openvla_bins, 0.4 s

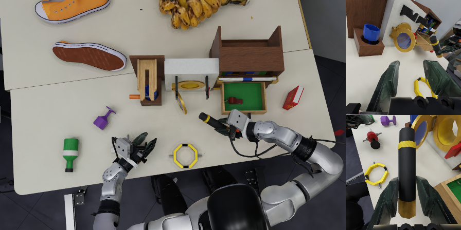R 155 36 1005, -79 -9 61, 35 -88 33, 28. L -74 73 992, 64 -71 30, 72 42 -56, 41. Camera 1106, 0 -20 -98

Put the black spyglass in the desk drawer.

154 107 120 123 156 132 30 120 127 125 130 121 122 129
